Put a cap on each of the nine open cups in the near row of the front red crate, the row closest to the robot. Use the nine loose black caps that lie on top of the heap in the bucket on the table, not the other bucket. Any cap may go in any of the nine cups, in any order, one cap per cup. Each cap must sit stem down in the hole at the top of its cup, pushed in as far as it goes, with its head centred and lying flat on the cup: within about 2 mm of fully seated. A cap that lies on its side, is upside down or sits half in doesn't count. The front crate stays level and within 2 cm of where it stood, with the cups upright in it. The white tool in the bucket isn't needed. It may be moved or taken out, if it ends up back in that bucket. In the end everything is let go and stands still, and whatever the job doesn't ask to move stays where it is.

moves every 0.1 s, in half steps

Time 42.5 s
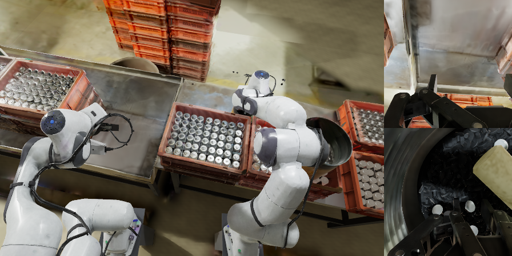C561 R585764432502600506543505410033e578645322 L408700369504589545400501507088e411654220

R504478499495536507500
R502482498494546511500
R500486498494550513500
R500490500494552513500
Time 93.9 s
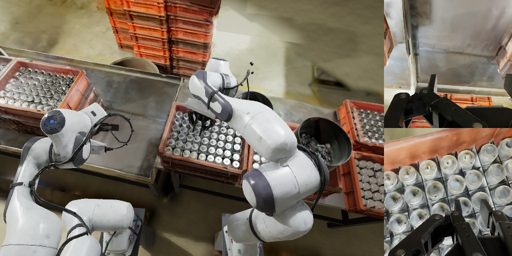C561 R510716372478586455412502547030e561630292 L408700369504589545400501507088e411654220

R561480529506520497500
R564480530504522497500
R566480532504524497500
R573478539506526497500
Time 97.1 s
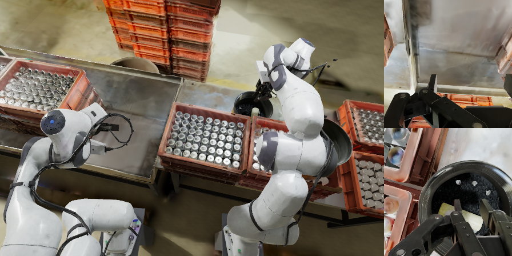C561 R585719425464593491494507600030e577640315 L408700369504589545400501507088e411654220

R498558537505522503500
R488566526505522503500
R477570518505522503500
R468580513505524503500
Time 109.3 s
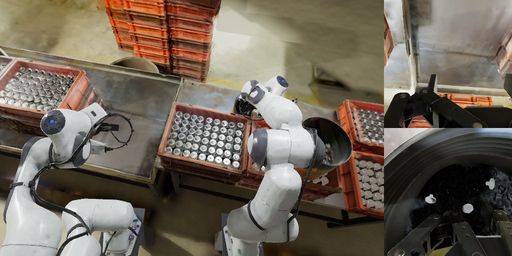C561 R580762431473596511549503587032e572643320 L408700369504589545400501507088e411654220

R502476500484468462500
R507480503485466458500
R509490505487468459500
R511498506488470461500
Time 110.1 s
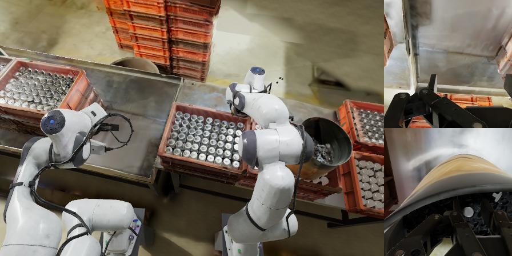C561 R577761430500600500525500597032e565644322 L408700369504589545400501507088e411654220

R522514500496496488500
R525512502496498490500
R523512502498498490500
R521512503498498490500
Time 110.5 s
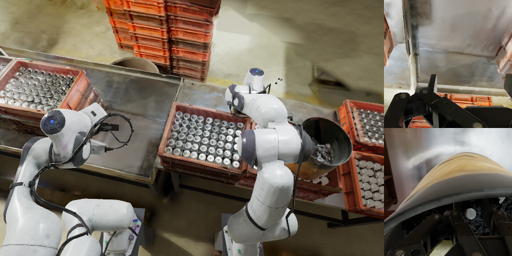C561 R578763430501600499524501597032e565645323 L408700369504589545400501507088e411654220

R519508503498498490500
R518504501499498492500
R516500501499498492500
R516498501499498492500
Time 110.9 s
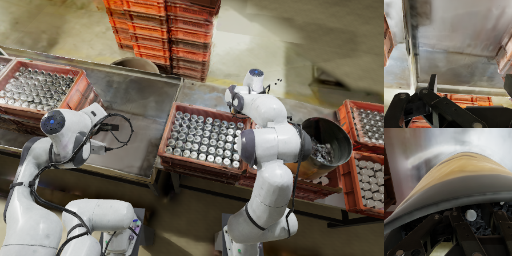C561 R578764430501600499524501597032e565646324 L408700369504589545400501507088e411654220

R516498501499498492500
R516498501499498492500
R514498502499498492500
R511498502
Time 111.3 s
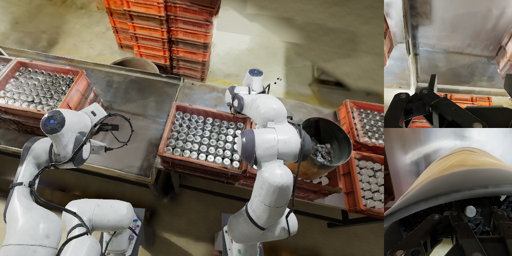C561 R580764430504600499523500597032e565646324 L408700369504589545400501507088e411654220

R505498503
R503498504
hold
hold
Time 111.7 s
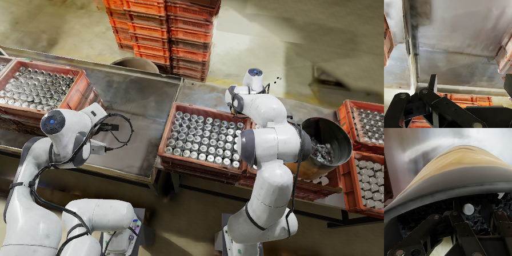C561 R580764430505600499523500597032e565646324 L408700369504589545400501507088e411654220

hold
hold
hold
hold
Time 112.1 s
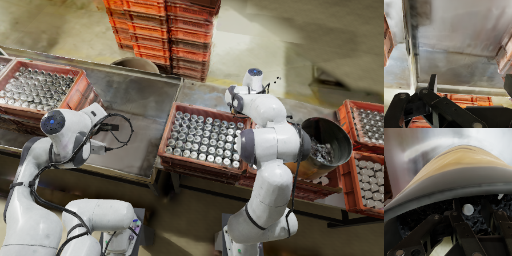C561 R580764430506600499523500597032e565646324 L408700369504589545400501507088e411654220

R498492498501502504500
R496486499501504506500
R494490499504506510500
R492494499504508512500
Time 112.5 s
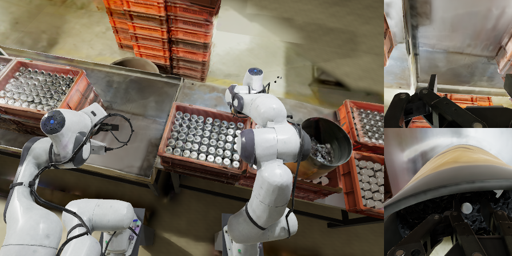C561 R581764431505600499524500597032e565646324 L408700369504589545400501507088e411654220

R491500495502506512500
R491504495502504512500
R491504495502504512500
R489504496504502510500
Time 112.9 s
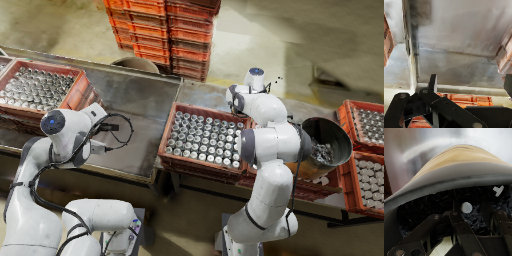C561 R581764431504600499526500597032e565646324 L408700369504589545400501507088e411654220

R489504496504502510500
R489504496504502510500
R489504496504502510500
R489504496504502510500
R491502495503500508500
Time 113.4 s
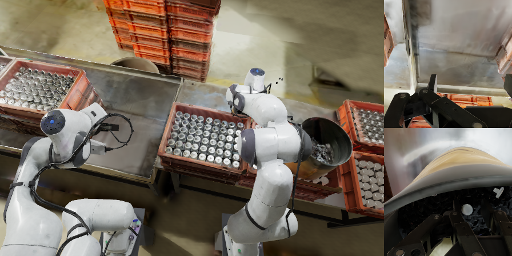C561 R580764431502600499528500596032e565646324 L408700369504589545400501507088e411654220

R495502495501498506500
R495498495
R497496496
R497494496
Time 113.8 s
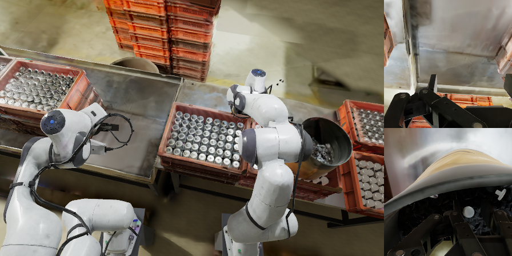C561 R580765431500600499527500596032e566646324 L408700369504589545400501507088e411654220

R497494496
R497494496
R499494496
R500496498
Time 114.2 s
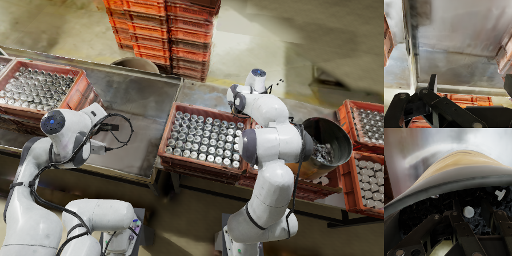C561 R579764430500600500526500596032e566646324 L408700369504589545400501507088e411654220

hold
hold
hold
hold
R502502500500500500468
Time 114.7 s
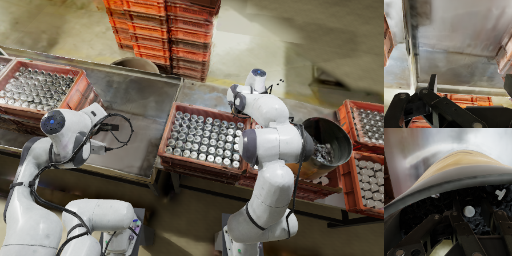C561 R579764430500600500526500596032e566645323 L408700369504589545400501507088e411654220

R502502500500500500468
R502502500500500500470
R500500500500500500484
R500500500500500500487
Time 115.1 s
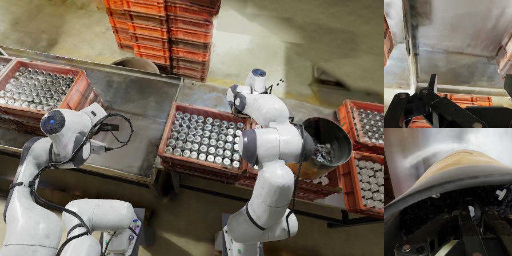C561 R579764430500600500526500596014e566645323 L408700369504589545400501507088e411654220

R500500500500500500487
R500500500500500500487
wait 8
R500472500
R500444500500496500490
R500398500501486504490
R502360500501478508490
R502336502502470512490
